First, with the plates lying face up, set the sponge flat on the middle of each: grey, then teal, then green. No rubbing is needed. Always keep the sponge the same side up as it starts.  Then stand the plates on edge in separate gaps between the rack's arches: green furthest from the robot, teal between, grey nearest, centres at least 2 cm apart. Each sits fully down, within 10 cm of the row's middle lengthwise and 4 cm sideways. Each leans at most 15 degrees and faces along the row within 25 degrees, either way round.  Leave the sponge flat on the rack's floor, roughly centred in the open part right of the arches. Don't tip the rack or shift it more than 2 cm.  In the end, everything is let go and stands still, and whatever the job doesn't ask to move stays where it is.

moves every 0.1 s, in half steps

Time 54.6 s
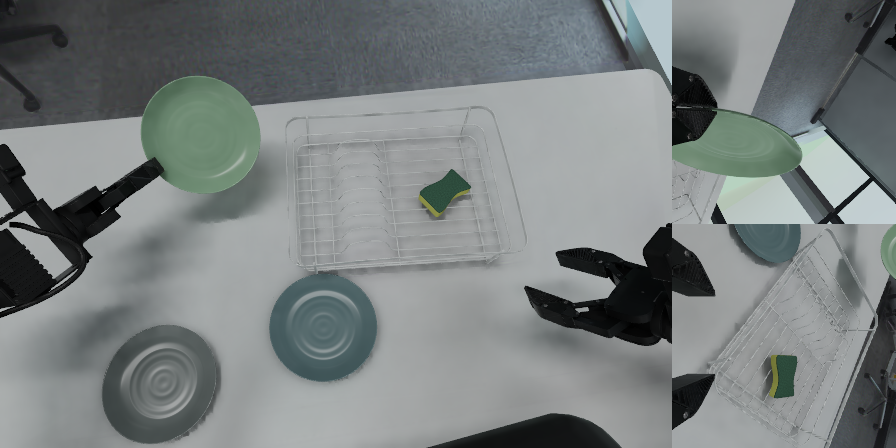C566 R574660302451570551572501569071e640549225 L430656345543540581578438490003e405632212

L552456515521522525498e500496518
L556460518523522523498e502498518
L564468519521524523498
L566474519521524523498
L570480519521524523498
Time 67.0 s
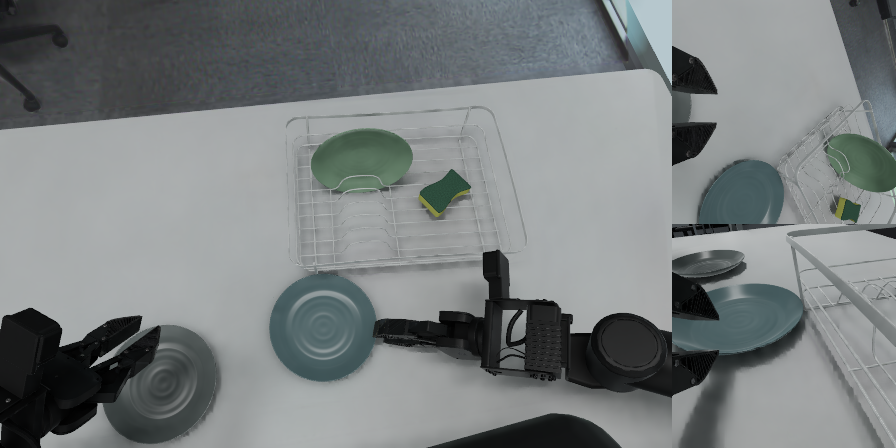C566 R518694286422561515560579488029e636613244 L435660280532571563589500455028e398541201

R494512499
R494512499
R494512497
R494514497
R496512499
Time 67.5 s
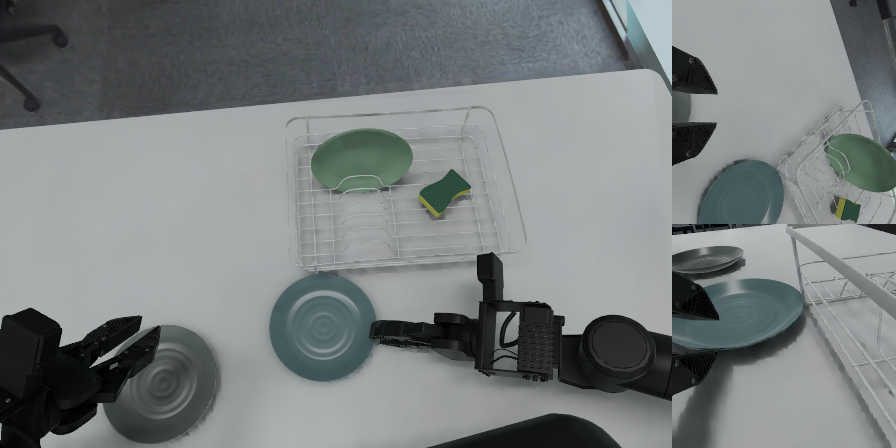C566 R517697286422561515560579488029e635616244 L435660280532571563589500455028e398541201

R498512500
R498514500
R498510498
R498510498
R498512498
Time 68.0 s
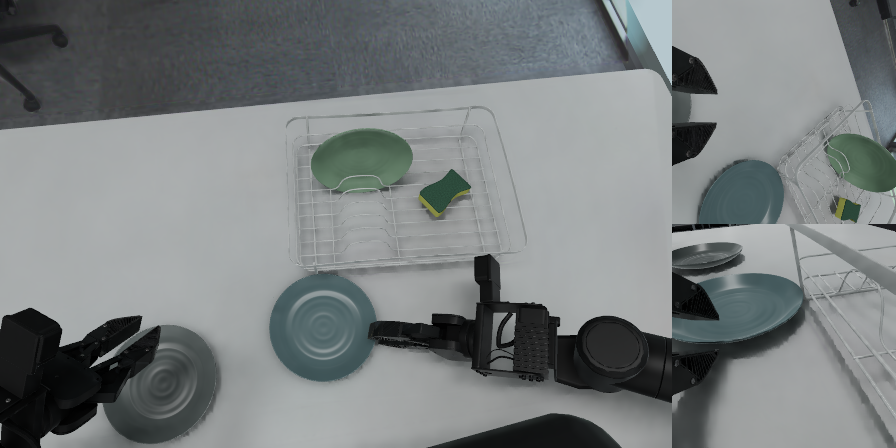C566 R517699286422561515560579488029e634617244 L435660280532571563589500455028e398541201

R498510498
R500500500
R500500500500500500500
hold
hold
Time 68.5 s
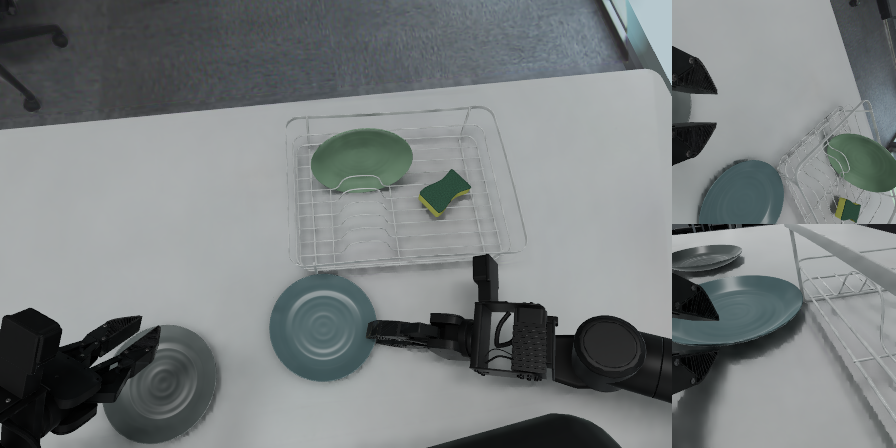C566 R516699286422560516559580488028e634618244 L435660280532571563589500455028e398541201

R494502501
R486502502
R484500502
R488500502
R488500502
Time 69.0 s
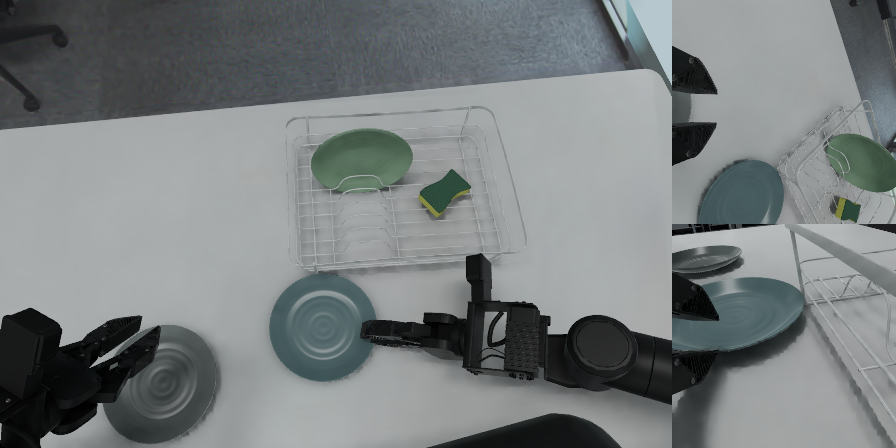C566 R513699286422560515559580488028e632620244 L435660280532571563589500455028e398541201

R487502504
R487500504
R492500503
R496500501
hold
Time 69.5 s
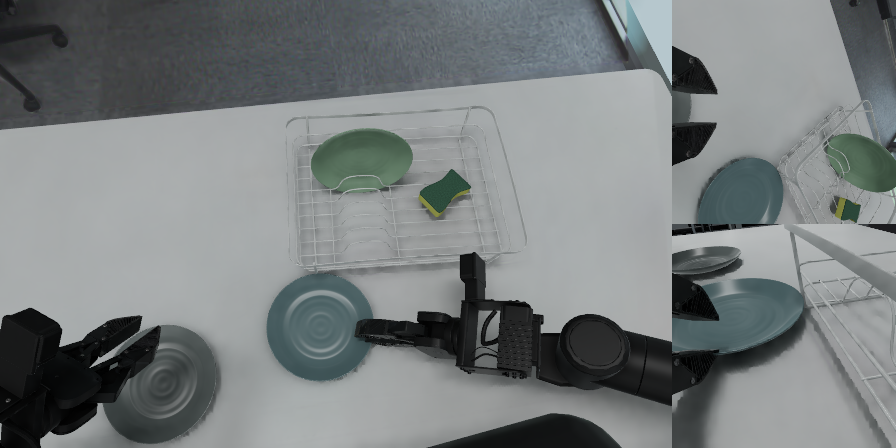C566 R511699287422560515559580488028e631621245 L435660280532571563589500455028e398541201

hold
hold
R500500500500500500472
R500500500500500500472
R500500500500500500480
hold
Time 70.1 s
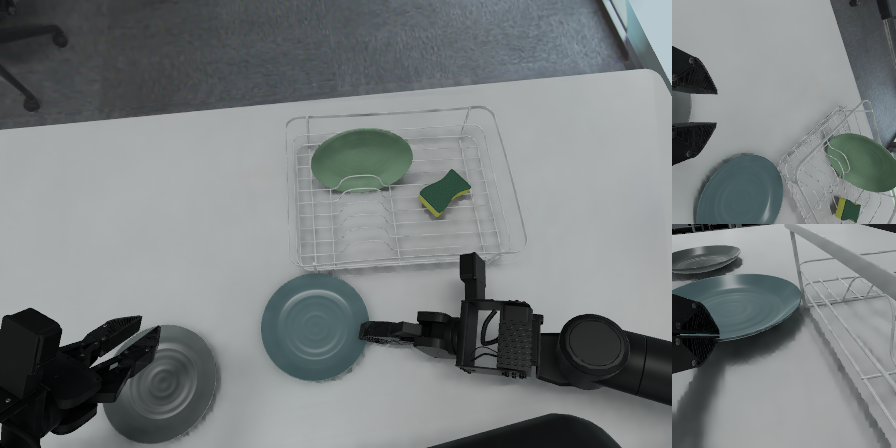C566 R511699287422561515559580488002e631621245 L435660280532571563590500455028e398541201

hold
hold
hold
R501470476515494496498
R505440450529490492498
R505422444533486492498
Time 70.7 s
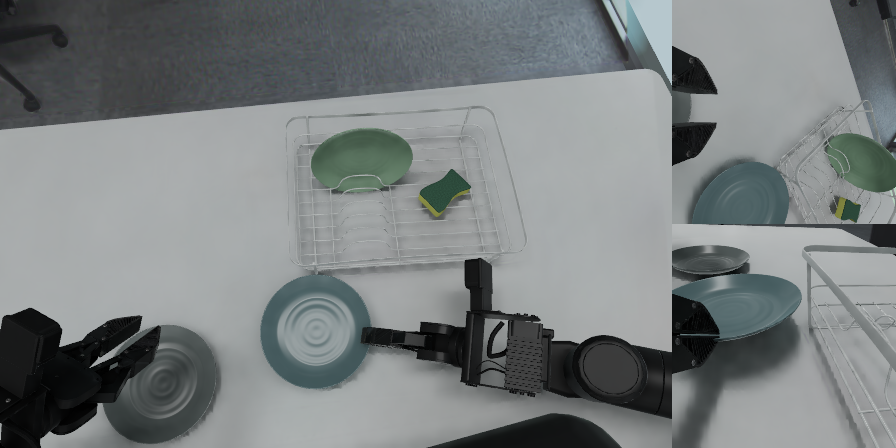C566 R512692282423561521563578503002e635617243 L435660280532571563590500455028e398541201

R506424452531486492498
R510420483534486490498
R508418497534486490498
R510416528536488491498
R510412546536488491498
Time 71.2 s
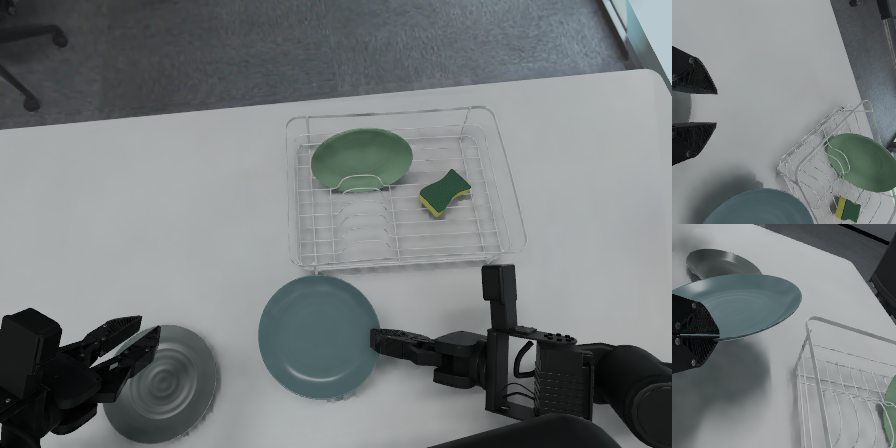C566 R515672282426560530567567532002e640605242 L435660280532571563590500455028e398541201

R514412558536486491498
R514410564538486491498
R513408568538488491498
R511408566540488491498
R513408566540486491498
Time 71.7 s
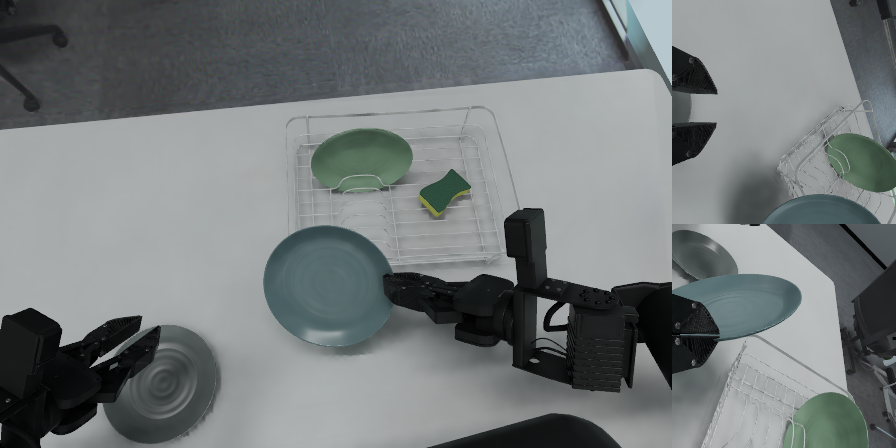C566 R518651297426555540566547558002e643592244 L435660280532571563590500455028e398541201

R513408566538486489498
R515406569538488489498
R513406570540488491498
R515408569540488491498
R515408569538488491498
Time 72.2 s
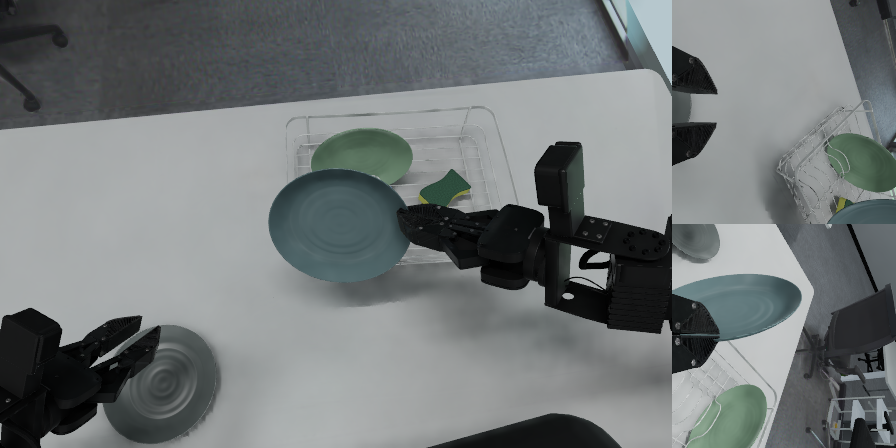C566 R521629312426548547561519577002e644584244 L435660280532571563590500455028e398541201

R517410569538488491498
R517410571538490491498
R517432569536490491498
R515448569535490493498
R512472548521494495498
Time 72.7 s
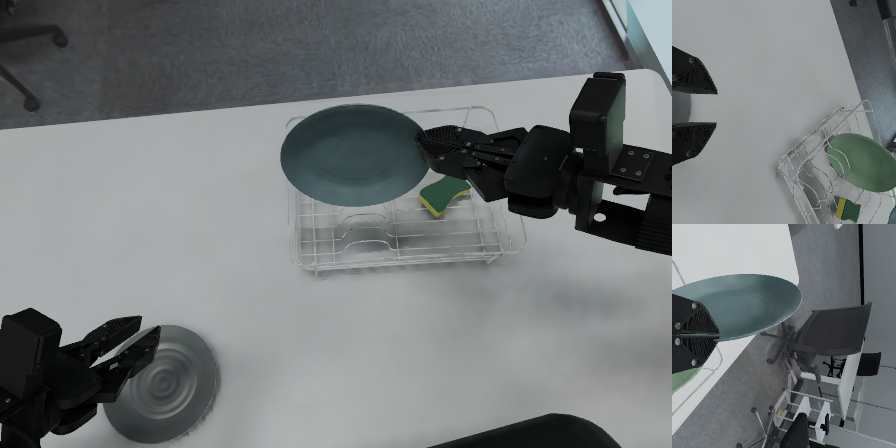C566 R525613328424539552553490584002e643583245 L435660280532571563590500455028e398541201

R511506542515496496498
R512532548519494496498
R514552548515494496498
R512566534506496497498e493550507
R508570527e491552505
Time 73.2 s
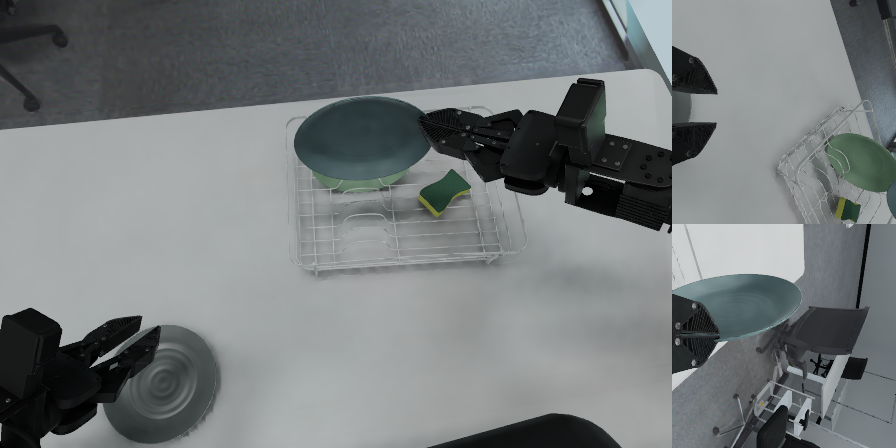C566 R527622339423534554548476584002e642590248 L435660280532571563590500455028e398541201

R509578523500500500498
R506552515
R506554513
R506558519502500500498
R508574519
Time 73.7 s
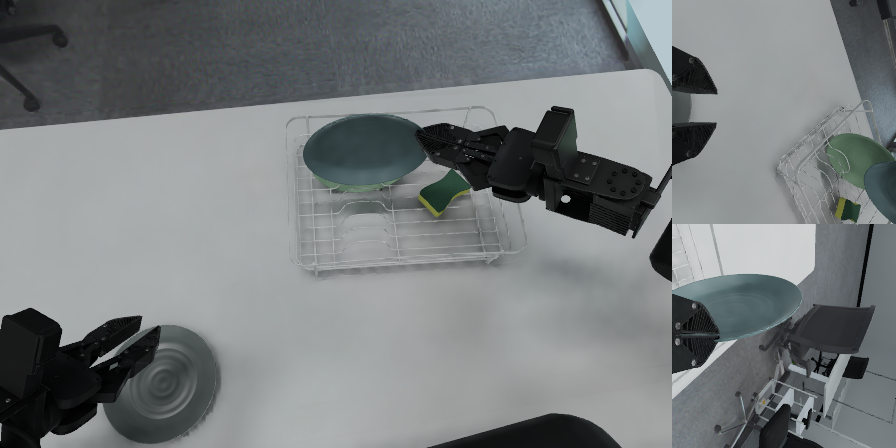C566 R529636344423533554548474584002e640600249 L435660280532571563590500455028e398541201

R505554511
R505542511500498500498
R504536513
R505540511
R503532508
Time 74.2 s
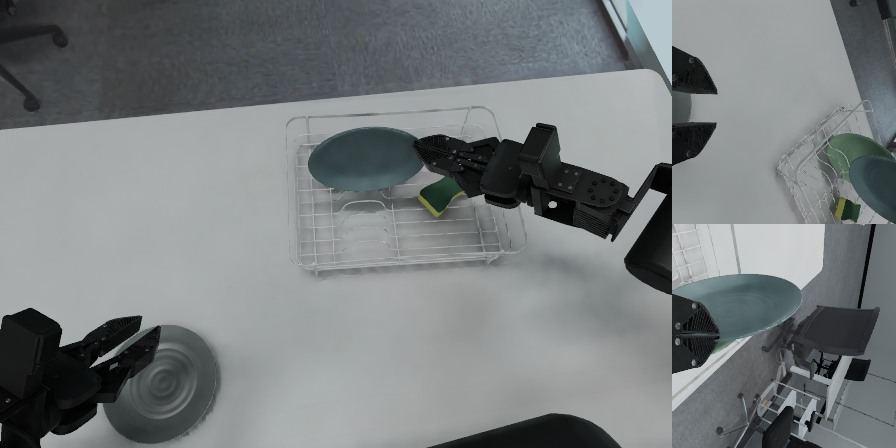C566 R530646347422533554547474584002e637606250 L435660280532571563590500455028e398541201

R501524506502500500498
R501520504
R502518502
R503516504
R501514504
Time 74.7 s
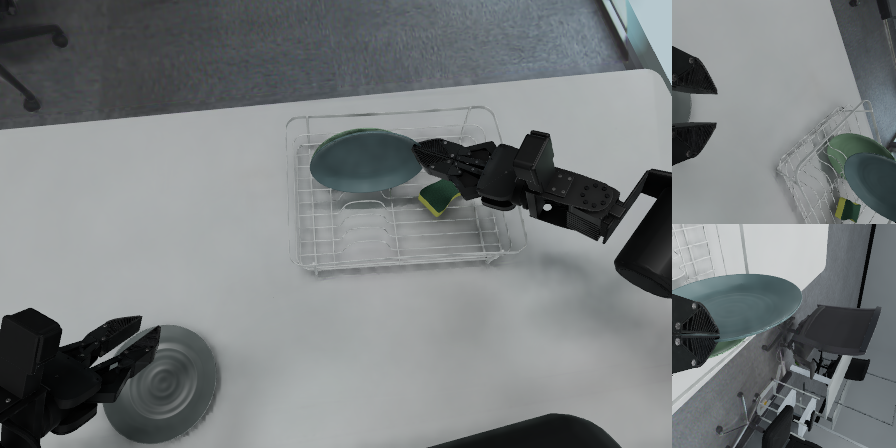C566 R531650349422533554547473584002e636609250 L435660280532571563590500455028e398541201

R502516502
R500512502
R500508500
hold
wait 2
R500506500
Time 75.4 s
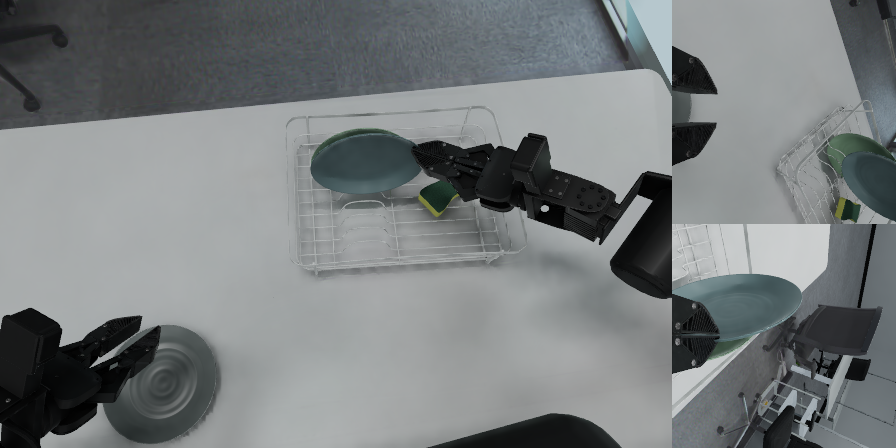C566 R531652349422533554547473584002e635610250 L435660280532571563590500455028e398541201

R500512498502500502498
R500514498
R500518498502502502498
R500514500
R500516498500500502498
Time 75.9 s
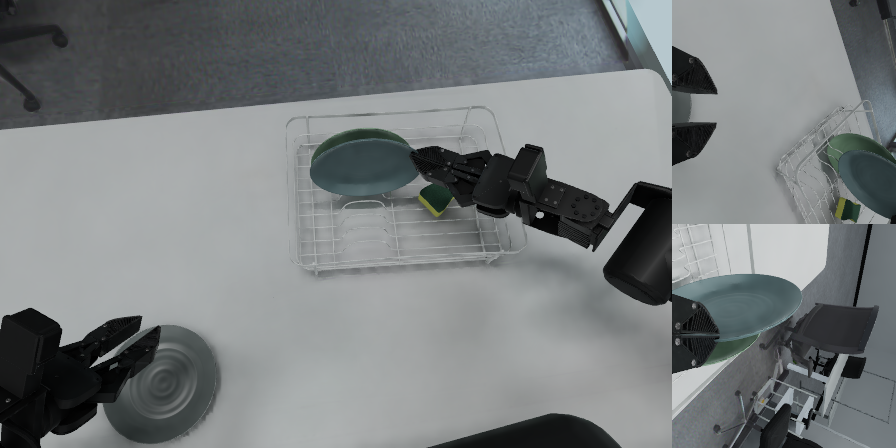C566 R530655349422530555548473583002e634612249 L435660280532571563590500455028e398541201

R502514498502500502498
R500514498
R500516498
R500514498
R502514498
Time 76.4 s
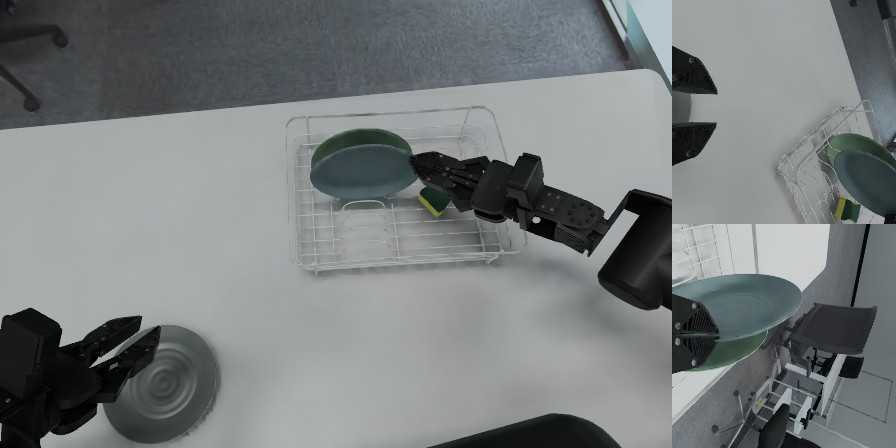C566 R530658348422529555548472583002e634614249 L435660280532571563590500455028e398541201

R500514498
R500514498
R500514498
R502514498
R502512498
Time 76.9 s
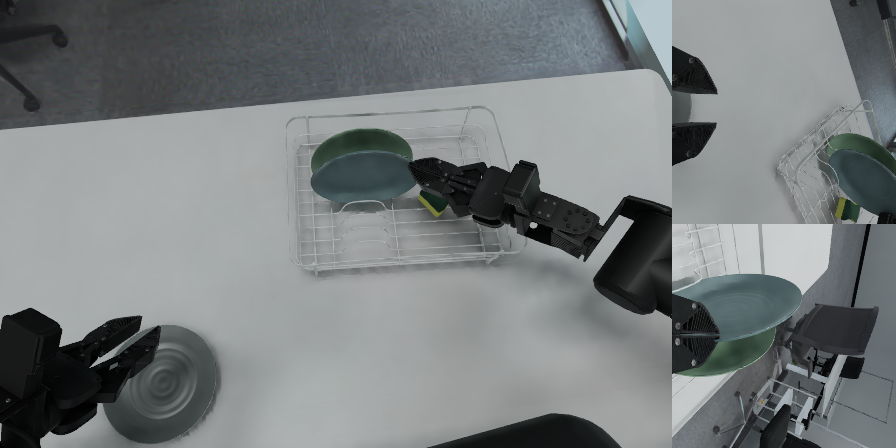C566 R531661347422529555548472583002e633616248 L435660280532571563590500455028e398541201

R500514498
R500514498
R500514498
R502514498
R502514498
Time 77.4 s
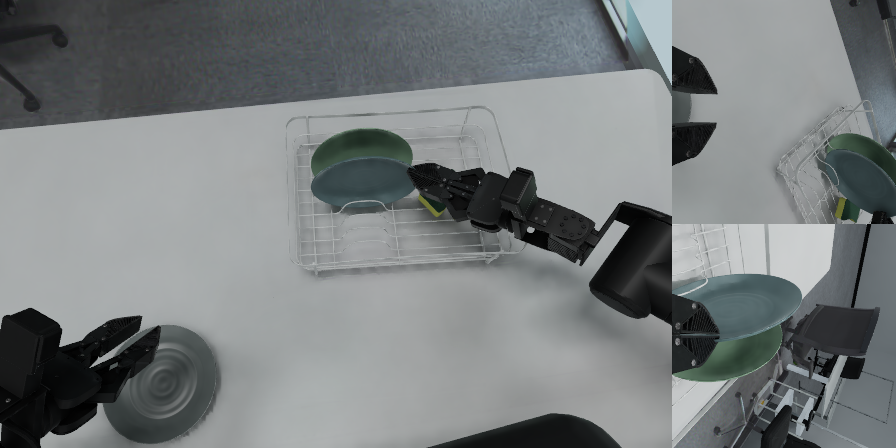C566 R531664347422529555548472583002e632617248 L435660280532571563590500455028e398541201

R502514500
R500514500
R500514500
R500514498
R500514500
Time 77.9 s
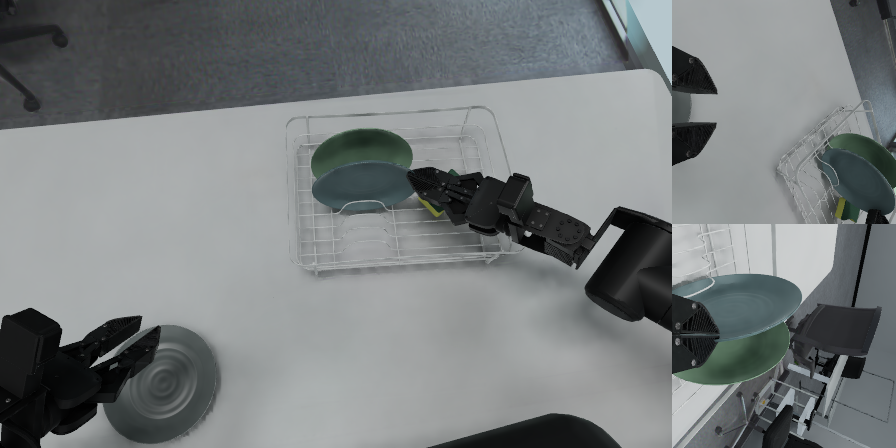C566 R531668347422529555548472583002e631619248 L435660280532571563590500455028e398541201

R500514500
R500514500
R500514498
R500514498
R500508498
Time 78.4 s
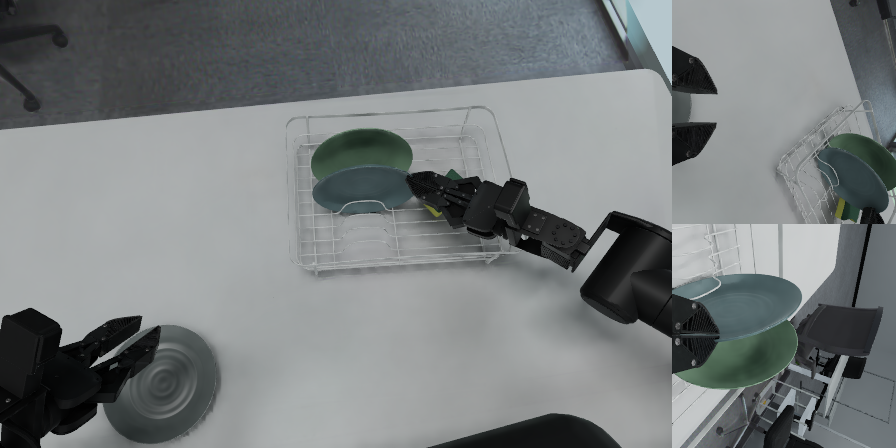C566 R531671347422529555548472583002e630621248 L435660280532571563590500455028e398541201

hold
hold
hold
R500500500500500502526
R500500500500500502526
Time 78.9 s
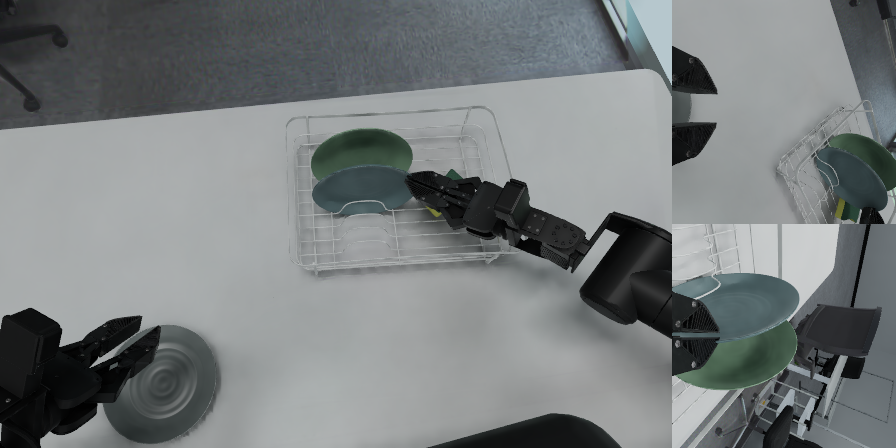C566 R531671347422529555548472583012e630621248 L435660280532571563590500455028e398541201

R500502500500502500522
R500502500500500500509
hold
hold
hold
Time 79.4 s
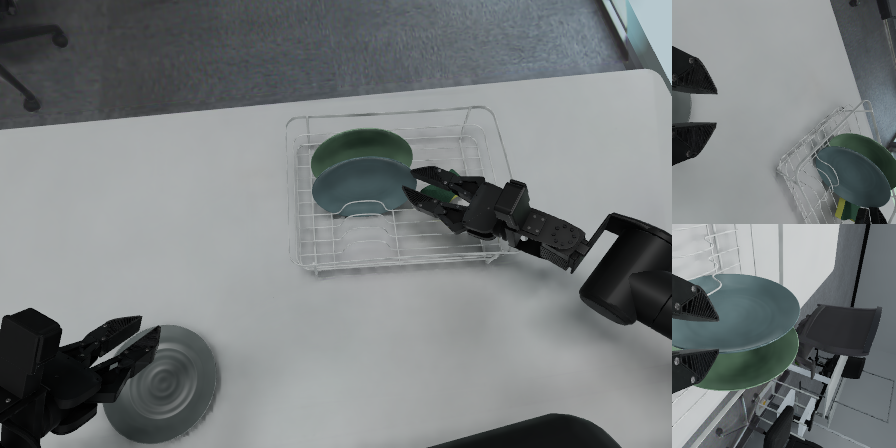C566 R531671347422529555548473583027e631620247 L435660280532571563590500455028e398541202

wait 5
R528488500498502500500 L489512494493498493500
R555476497 L477524489484496486500
R571470497498502498500 L468530486480494485500
R562478476491506495500 L469530488482494485500
R554484457485510492500 L471530488482496483500
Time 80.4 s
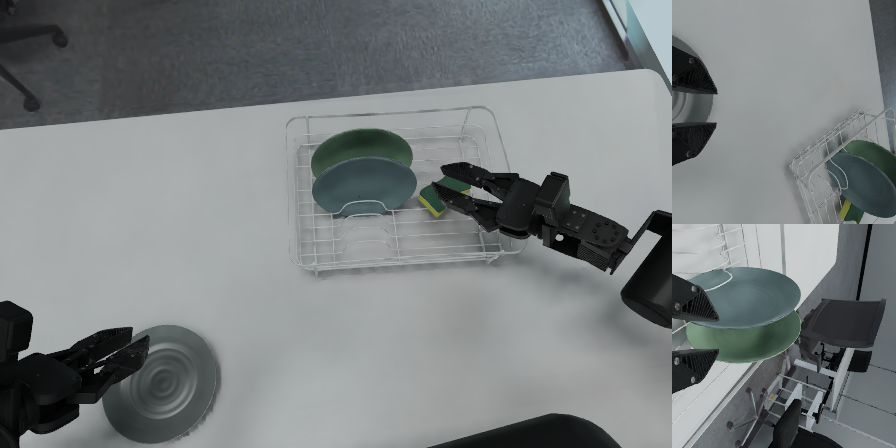C566 R544665344424532557551476582027e638609245 L430665277539575554590482460028e397543203

R548488444483508492500 L471530488480496483500
R544494439483510492500 L469528488480496485500
R543496437481512491500 L469528488482496485500
R539496433479510491500 L469530488482496485500
R541496433479510491500 L469530488480494483500
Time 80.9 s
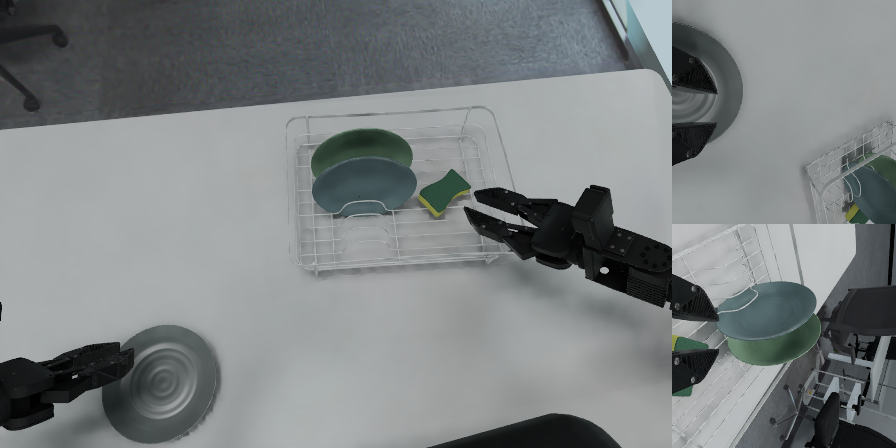C566 R555662330433546558559485580027e644583241 L423672273549577542587462468028e394548206

R541496433479510491500 L471530490480494483500
R542498431479510491500 L469530490482496483500
R543498433481512489500 L471530488482496483500
R543498433479512489500 L469530488480496485500
R541496435479512491500e468402498 L471528488480496485500
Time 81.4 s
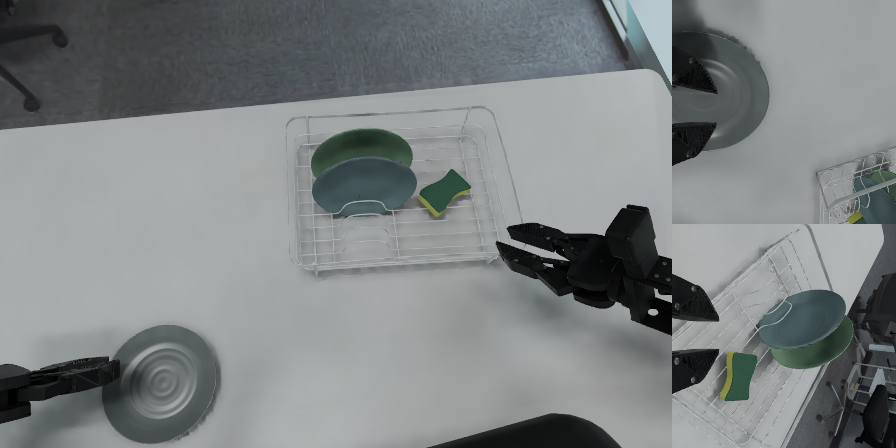C566 R565661315443560555566494575027e641558239 L416679269559575530581445480028e390556209

R543492437481512491500e464406495 L469528490482494483500
R546498431479512491500 L469532488482494483500
R543496435481512491500 L469532488482494485500
R525496461489508494500 L480520495489498492500
R510498485494504497500 L479522493487498490500
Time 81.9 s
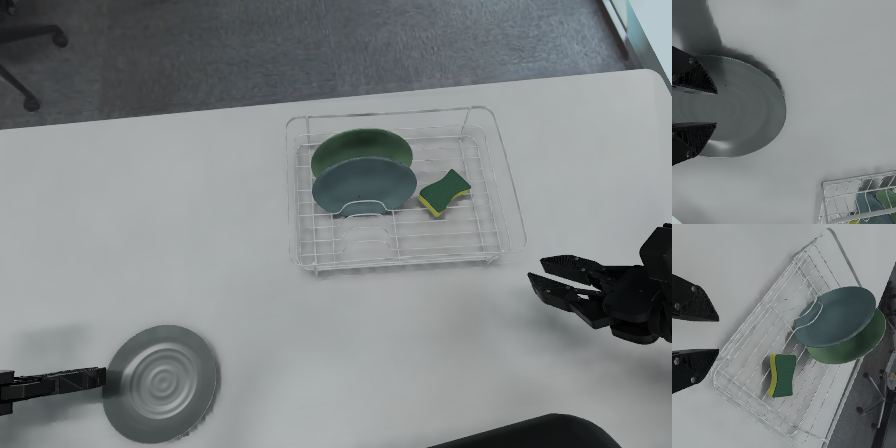C566 R574660302451571551572499569027e634541237 L410685267567571522574433491029e388567213

L475524489482496483500
L472532484482494485500
L483522490489498492500
L487518490491498493500
L487514494491498493500
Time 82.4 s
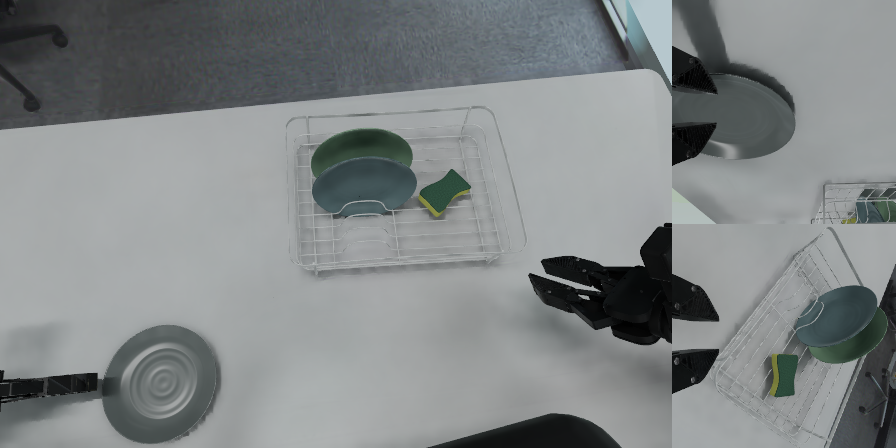C566 R574660302451571551572500569027e634541237 L405689265574565517566425501029e388576219

L485518490489498494500
L489516492491498495500
L489514492493498495500
L489512492493498495500
L491512493493498495500
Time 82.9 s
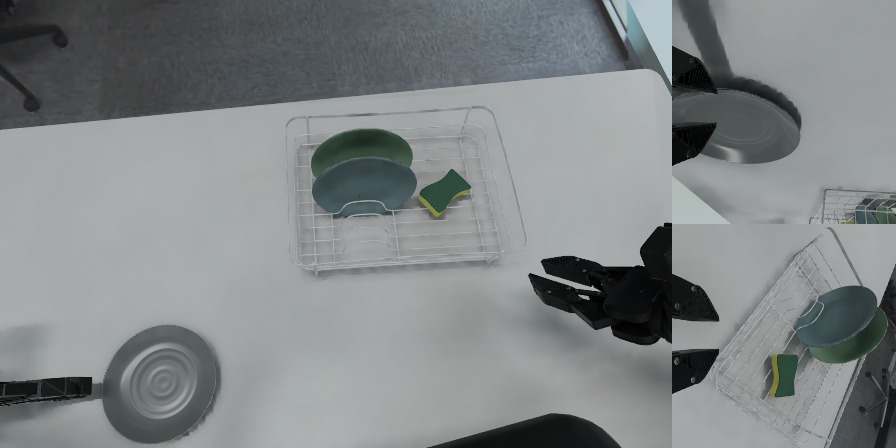C566 R574660302452571551572500569027e634541237 L402692263577562513562422507029e389581226

L493512495493498495500
L495508495
L496504497
hold
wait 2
L502506500
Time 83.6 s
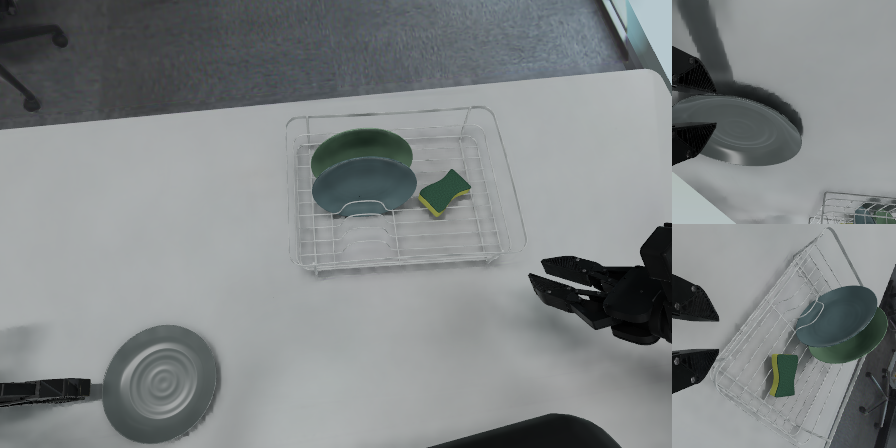C566 R574660302452571551572500569027e634541237 L402693263578561512560421510029e390584228

L506510501
L506510501
L506512501
L506514501
L504512501
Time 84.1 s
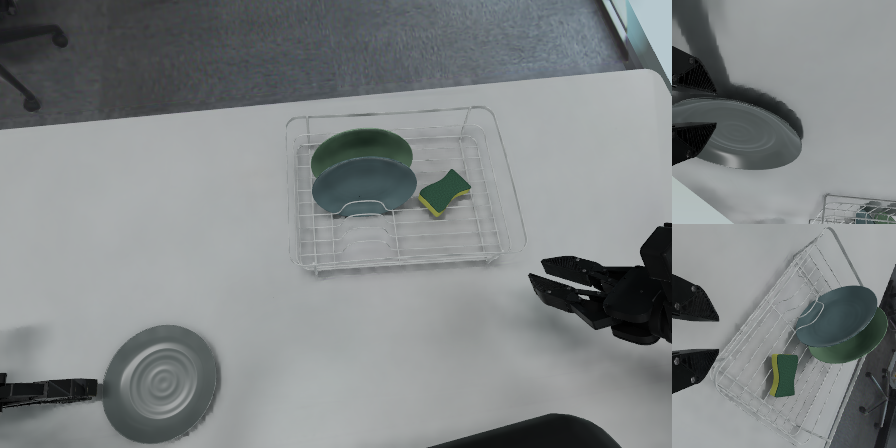C566 R574660302452571551572500569027e634541237 L403696263578561512560421510029e390585229

L504512501
L504512503
L504512501
L502512500
L502514500
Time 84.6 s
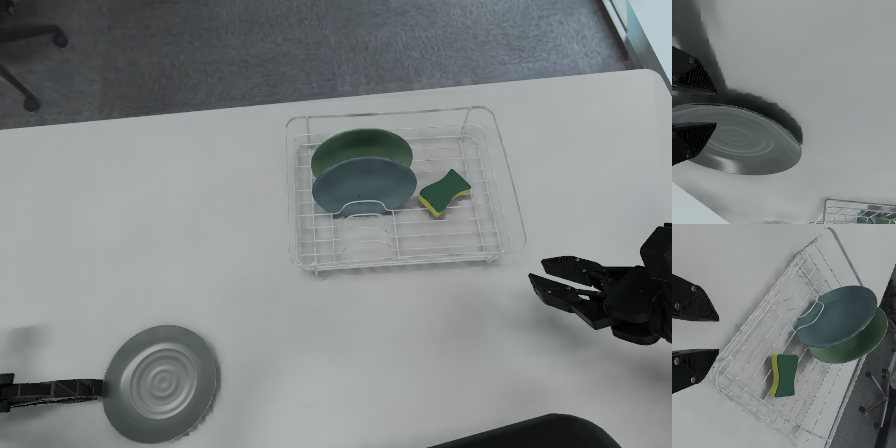C566 R574660302451571551572500569027e634541237 L404699263578561512560421510029e391587230

L500510500
L500510500
L500512502
L500500500
L500500500500500500500
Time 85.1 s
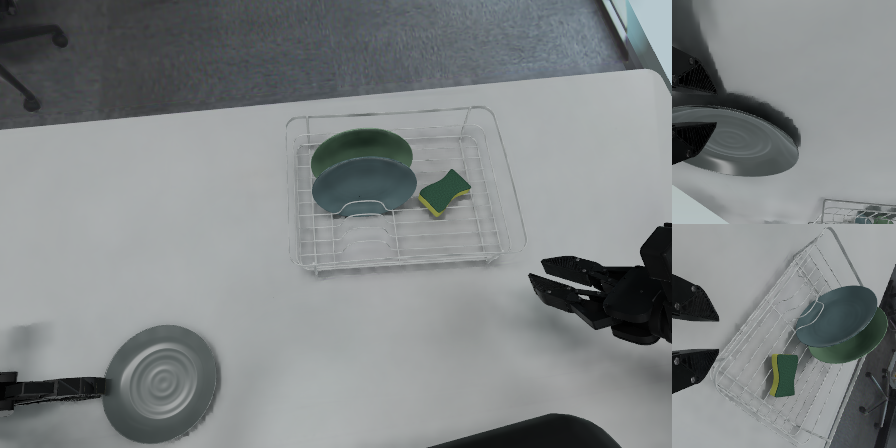C566 R574660302451571551572500569027e634541237 L404699264579561513560420510028e391589231

L500498500
hold
L508500501
L514500502
L516498502
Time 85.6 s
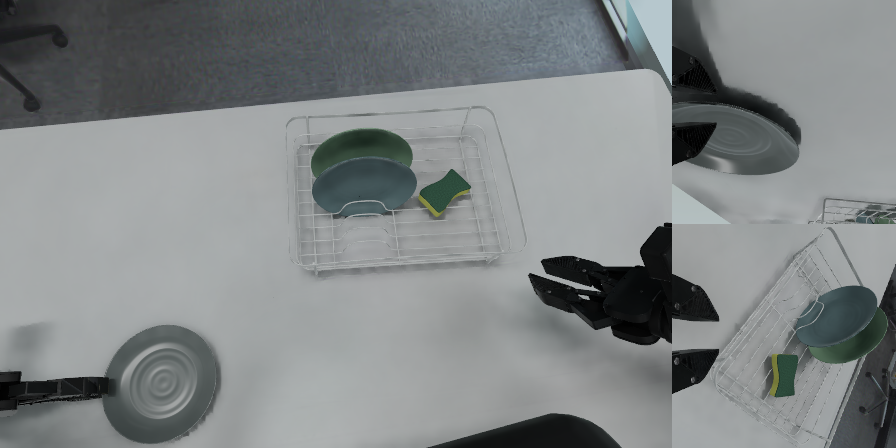C566 R574660302451571551572500569027e634541237 L406699264579560513560420510028e391588231

L512498502
L512500502
L512500500
L512500500
L506500501
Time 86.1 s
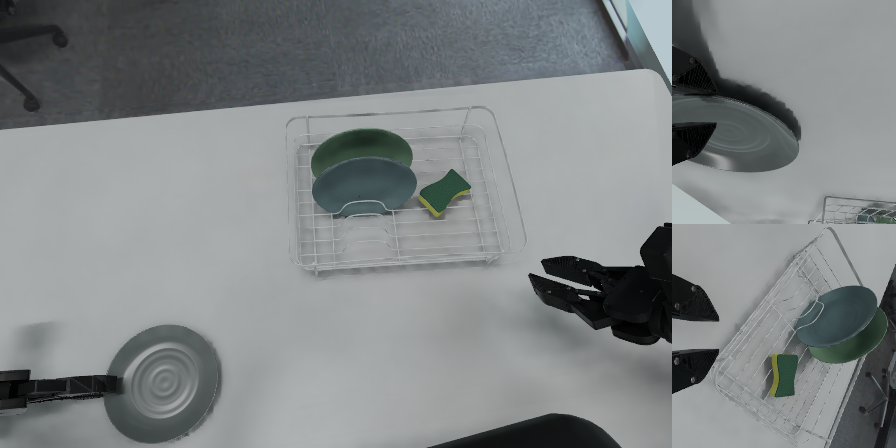C566 R574660302451571551572500569027e634541237 L409699264579560513559420510028e391587230

hold
hold
hold
L500500498500500500472
L500500498500500500472
L500500498500500500481
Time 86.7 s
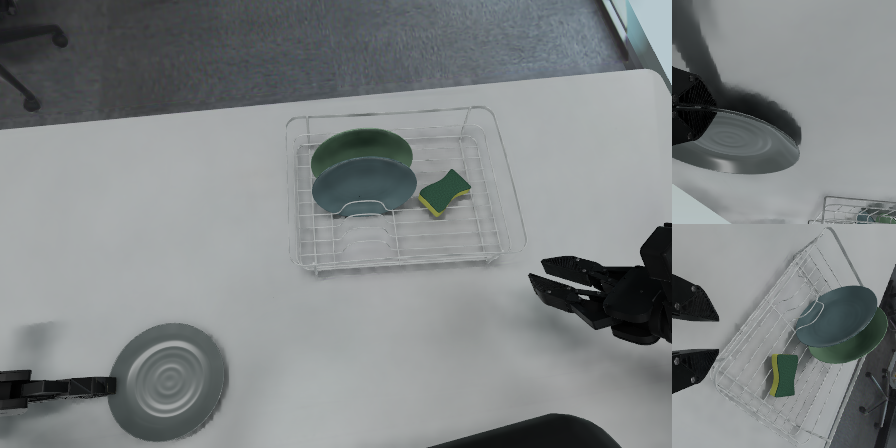C566 R574660302451571551572500569027e634541237 L409699264579560513559420510003e390586229

hold
hold
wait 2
L518462515515504506499
L534424529531508510499
L555400556541508508499
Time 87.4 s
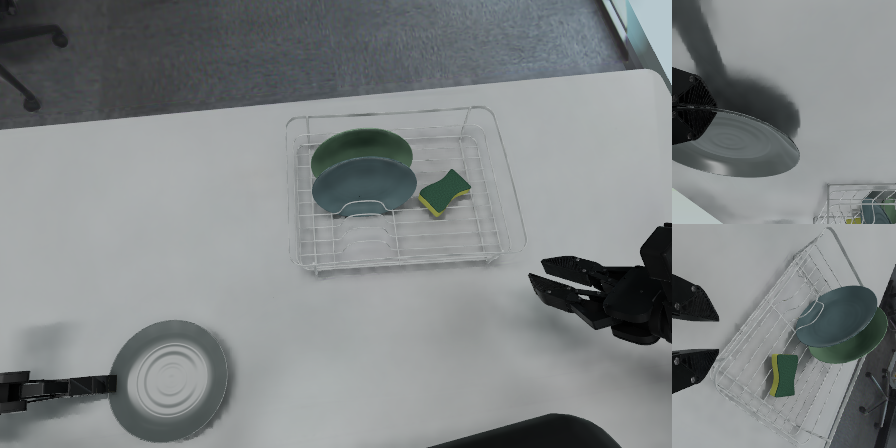C566 R574660302451571551572500569027e634541237 L413692266576563517564424498003e388579220

L562406563541510508499
L570416566541510510499
L572424568541510512499e500466454
L567438557533510508499
L556452548527510508499
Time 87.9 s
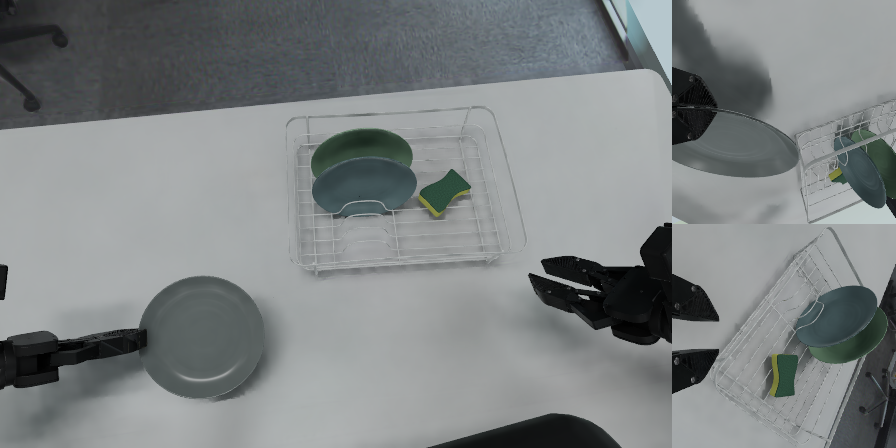C566 R574660302451571551572500569027e634541237 L429675281572562531570435469003e386571205

L551460541525508507499
L531474522516504504499
L531476522514504504499
L540472534519506507499
L555458544525508507499
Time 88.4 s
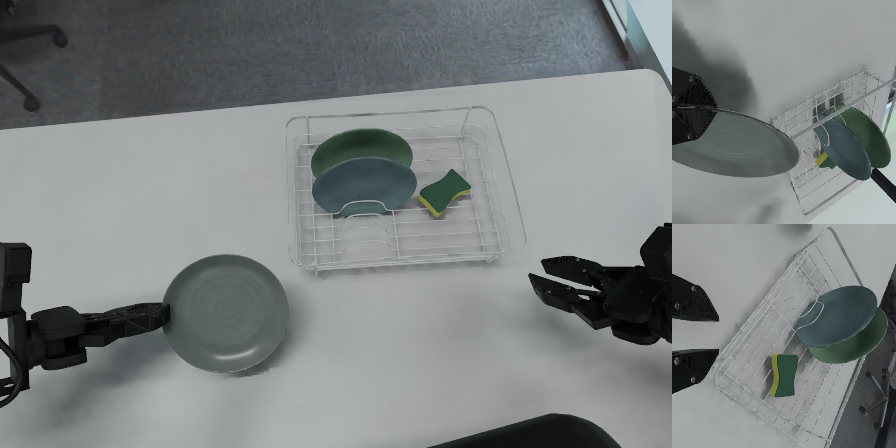C566 R574660302451571551572500569027e634541237 L439668289570561538571446456003e387569204

L535472527516506504499
L533472527516506504499
L540468536521506507499
L555458544527508508499
L535472527516506504499
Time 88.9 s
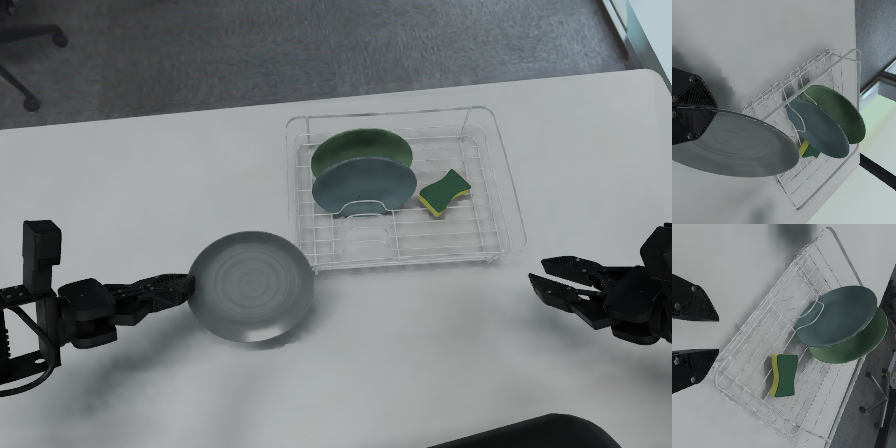C566 R574660302451571551572500569027e634541237 L449660297568558545572459444003e386571203

L535472525516504502499
L542470534521506507499
L555460542525508507499e494566485
L533472527516504502499e496552487
L532470529516504502499
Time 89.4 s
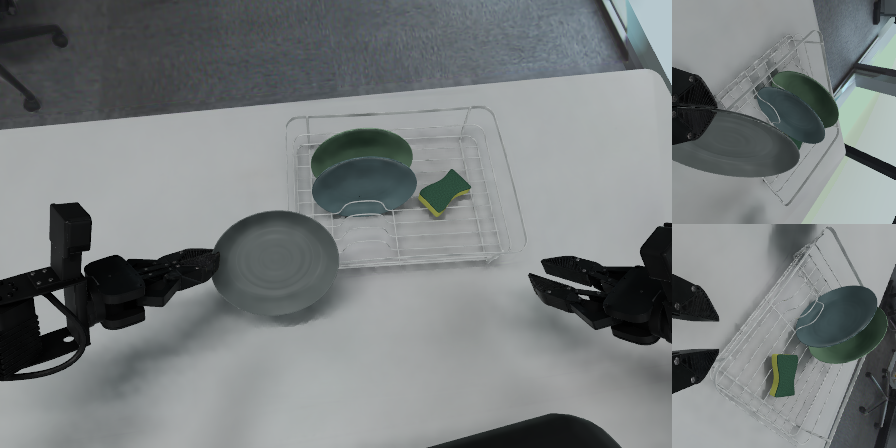C566 R574660302451571551572500569027e634541237 L458655304568554550570471435003e386581202

L542468536521506507499
L556444552528506504499e504404579
L534458535518504502499e494334590
L528466534519504507499e496310602
L532458545527504510499e505312612
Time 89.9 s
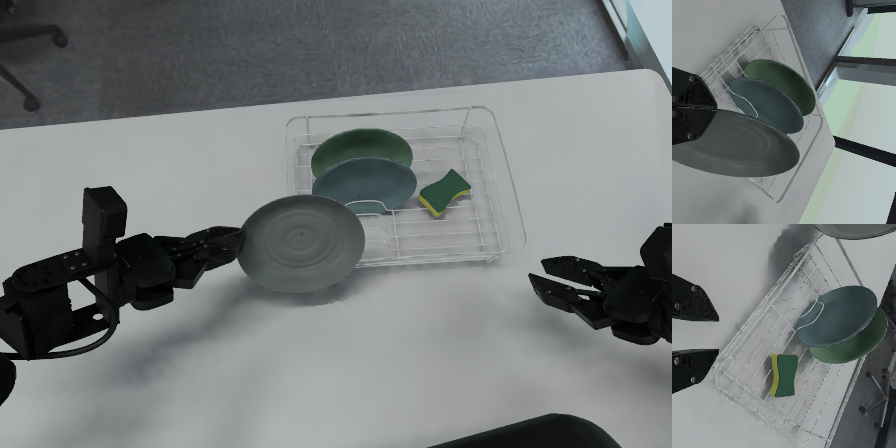C566 R574660302451571551572500569027e634541237 L468649311569549553568482429003e386593204

L545448554533504512499e514314623
L536456545527504510499e515320613
L548456549529506512499e523318628
L555456556534508515499e531318641
L561454559536508515499e539320648
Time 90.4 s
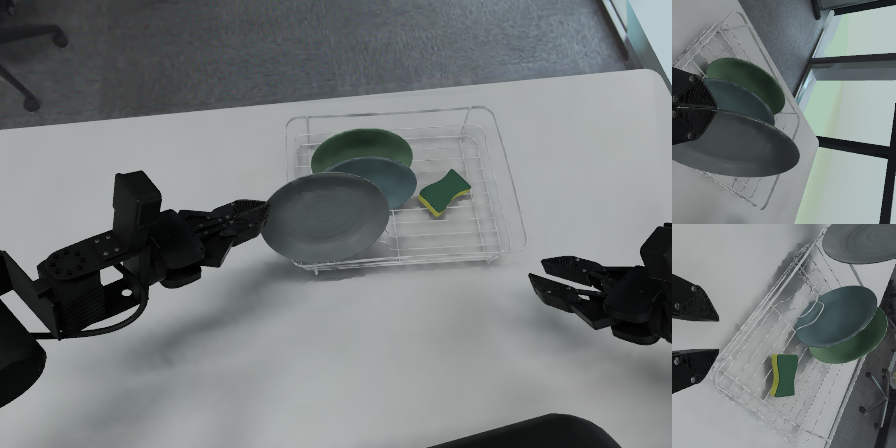C566 R574660302451571551572500569027e634541237 L478642318570542558565496425003e387587215

L562476563538508517499e551334662
L558498566540508521499e563356666
L540518566539506525499e567388650
L506522547527502522499e552426596
L499534520511502512499
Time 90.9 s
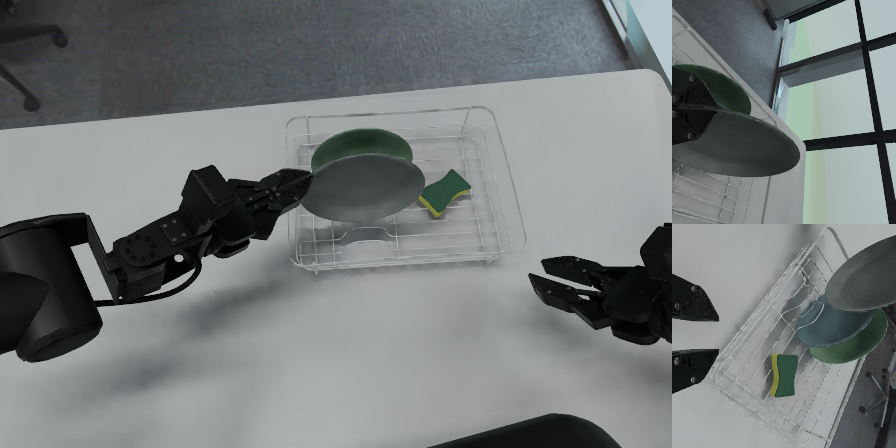C566 R574660302451571551572500569027e634541237 L490642329569535563560521423003e396570241

L507536511506500503499
L515536508504502503499
L513526508504502501499
L511518510
L509518507502500500499
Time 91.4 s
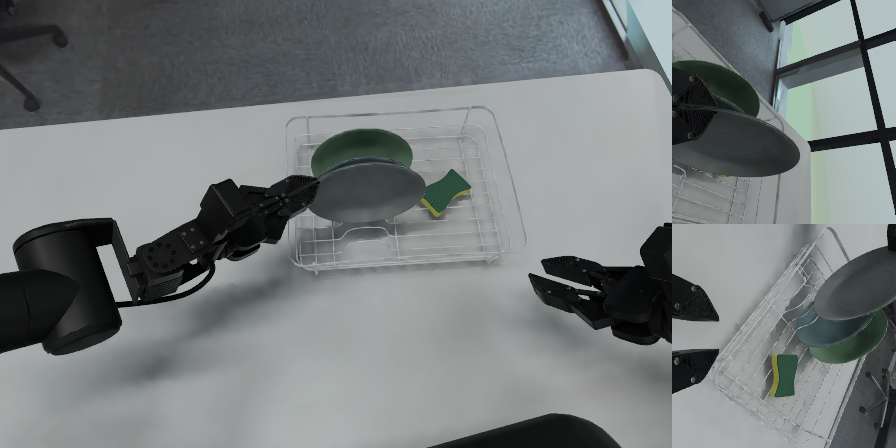C566 R574660302451571551572500569027e634541237 L492649331569534564559524423003e400574246

L507512505504500501499
L507510505
L505510505502500500499
L507510505
L505508505504500501499
